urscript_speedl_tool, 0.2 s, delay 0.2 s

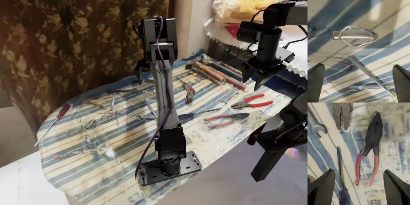R 378 373 584, 20 98 8, 35 0 -94, 54. L -21 461 724, 1 100 -3, 99 -1 -16, 77. Camera 523, 0 63 78, 100 0 0

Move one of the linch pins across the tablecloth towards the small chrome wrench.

speedl(in_tool([0.000, 0.000, 0.000, 0.00, 0.00, 0.00]), a=5) # right
rq_move(95) # right
speedl(in_tool([0.014, -0.010, 0.058, 0.00, 0.00, 0.00]), a=5) # left
rq_move(25) # left
